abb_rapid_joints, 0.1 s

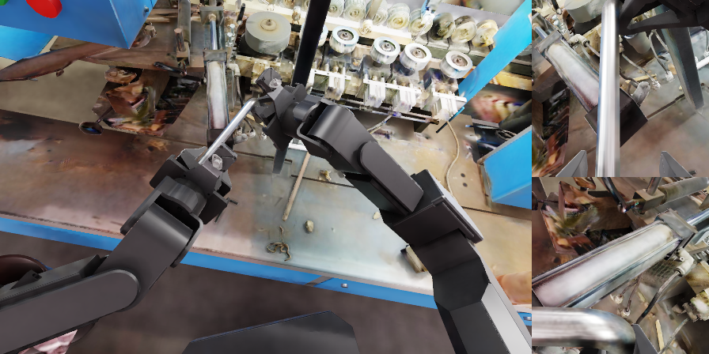R joints -61 19 46 -93 -40 -1 61, 578 0 343, 72 53 -45, 67 -69 27, 15. L joints 85 -46 -88 126 55 34 -48, 468 95 350, 80 -42 -44, -59 -69 -42, 41. Camera 230 88 766, 42 -16 -89, -18 -98 9
T_ROB_R: MoveAbsJ [-60.7,18.8,46.3,-93.4,-40.5,-1.1,60.7], vmax, fine, tool0;
T_ROB_R: g_MoveTo 14.6;
T_ROB_L: MoveAbsJ [84.9,-45.9,-88.0,125.8,55.0,34.0,-47.9], vmax, fine, tool0;
T_ROB_L: g_MoveTo 40.7;

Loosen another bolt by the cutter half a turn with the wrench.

T_ROB_R: g_MoveTo 0.0;
T_ROB_L: MoveAbsJ [82.8,-48.0,-82.9,122.8,65.4,29.8,-43.4], vmax, fine, tool0;
T_ROB_L: g_MoveTo 41.9;
